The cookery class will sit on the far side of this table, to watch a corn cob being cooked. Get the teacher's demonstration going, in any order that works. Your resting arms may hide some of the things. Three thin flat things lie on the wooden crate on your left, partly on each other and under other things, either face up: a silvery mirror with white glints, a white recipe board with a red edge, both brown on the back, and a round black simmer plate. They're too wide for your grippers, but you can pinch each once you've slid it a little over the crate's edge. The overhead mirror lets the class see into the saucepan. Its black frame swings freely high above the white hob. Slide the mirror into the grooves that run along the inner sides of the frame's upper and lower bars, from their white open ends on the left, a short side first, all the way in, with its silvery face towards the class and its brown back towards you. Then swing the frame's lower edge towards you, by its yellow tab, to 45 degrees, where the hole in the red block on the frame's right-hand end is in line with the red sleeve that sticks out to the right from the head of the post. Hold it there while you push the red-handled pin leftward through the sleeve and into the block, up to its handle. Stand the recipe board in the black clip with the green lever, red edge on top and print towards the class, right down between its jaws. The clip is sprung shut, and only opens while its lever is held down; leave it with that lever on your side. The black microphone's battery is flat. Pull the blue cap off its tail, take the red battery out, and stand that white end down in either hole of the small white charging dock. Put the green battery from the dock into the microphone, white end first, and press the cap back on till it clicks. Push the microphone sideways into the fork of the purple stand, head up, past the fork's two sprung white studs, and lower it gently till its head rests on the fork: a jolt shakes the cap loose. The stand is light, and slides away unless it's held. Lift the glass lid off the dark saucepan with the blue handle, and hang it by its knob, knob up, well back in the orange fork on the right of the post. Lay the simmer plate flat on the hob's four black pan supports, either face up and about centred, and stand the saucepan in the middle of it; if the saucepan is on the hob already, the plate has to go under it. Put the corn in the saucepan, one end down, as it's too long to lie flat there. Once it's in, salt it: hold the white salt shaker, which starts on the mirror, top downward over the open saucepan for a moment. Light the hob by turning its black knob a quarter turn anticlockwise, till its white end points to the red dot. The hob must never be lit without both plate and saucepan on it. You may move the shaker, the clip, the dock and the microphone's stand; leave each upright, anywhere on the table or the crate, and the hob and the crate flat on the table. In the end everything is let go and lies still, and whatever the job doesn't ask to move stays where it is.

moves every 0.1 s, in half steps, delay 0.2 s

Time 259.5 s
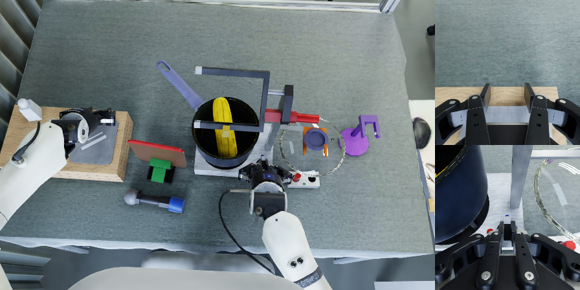C570 R529733324506574567600500492012e554694228 L419727359504578562400500507049e395661268

R500500500500500500495
R500500500500500500495 L497466486498500500500
R500500500500500500506 L499432474
L497444484
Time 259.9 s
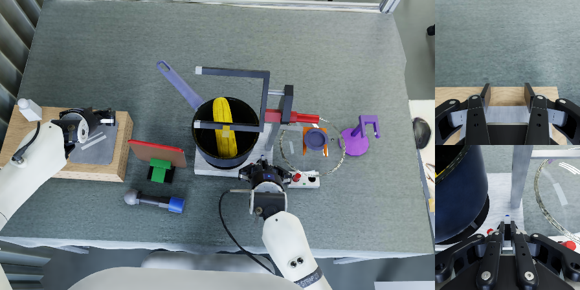C570 R529733324506574567600500492011e554694228 L419726358504579562400500507049e394661268

L498474494
L500494496
L500496498
L500500500
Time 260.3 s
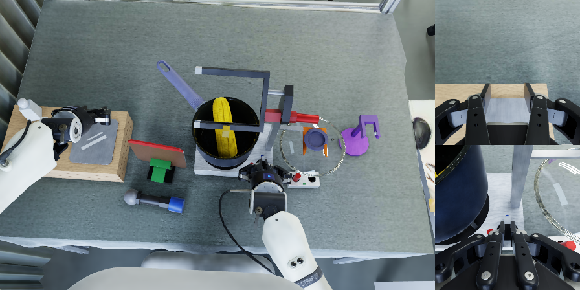C570 R529733324506574567600500492011e554694228 L419718356504579562400500507049e389657266

L498502502498498500500
L500506504
L504508506
L502512508
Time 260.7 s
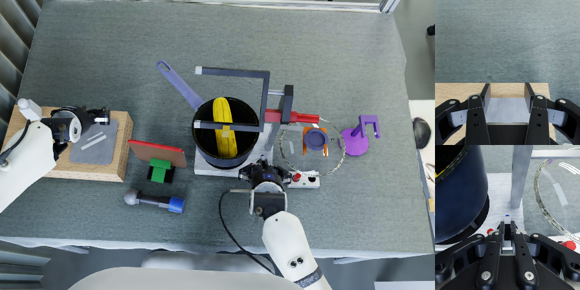C570 R529733324506574567600500492011e554694228 L419719356504579561400500507049e389657266

L502514508
L502514508
L504514506
L502514506
